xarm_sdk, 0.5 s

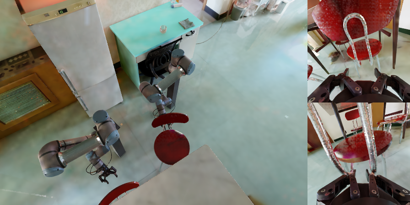R -282 -41 -384, -74 32 -59, 56 79 -27, 37. L -293 688 -249, -81 1 -59, 20 94 -27, 88. Camera -712 618 1455, 35 -37 -86, -72 -69 0
right.set_servo_cartesian([-281.8, -41.2, -384.3, -155.1, -49.7, 125.3])
right.set_gripper_position(359)
left.set_servo_cartesian([-293.4, 688.5, -248.6, -155.4, -49.8, 148.5])
left.set_gripper_position(850)

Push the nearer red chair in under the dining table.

right.set_servo_cartesian([-278.2, -44.6, -384.4, -154.9, -49.8, 125.2])
right.set_gripper_position(370)
left.set_servo_cartesian([-293.4, 688.6, -248.6, -155.4, -49.7, 148.4])
